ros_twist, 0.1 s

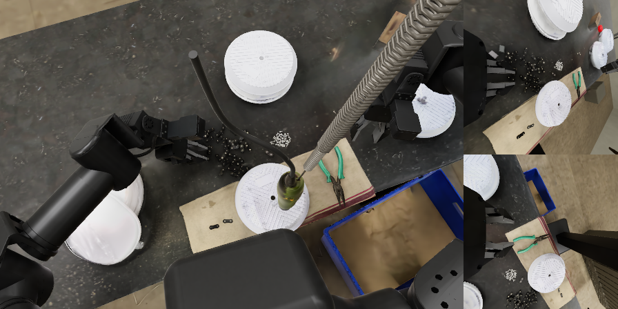R 326 -373 109, -32 21 -92, 35 93 9, 45. L 407 8 42, -18 -56 -81, -96 30 0, 20. Camera 132 2 953, 26 -7 -96, -27 -96 0

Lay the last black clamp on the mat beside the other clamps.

right_twist: {linear: {x: 0.000, y: 0.000, z: 0.000}, angular: {x: 0.00, y: 0.00, z: 0.00}}
right_gripper: {position: 0.045}
left_twist: {linear: {x: -0.001, y: -0.016, z: -0.032}, angular: {x: 0.00, y: 0.00, z: 0.00}}
left_gripper: {position: 0.022}
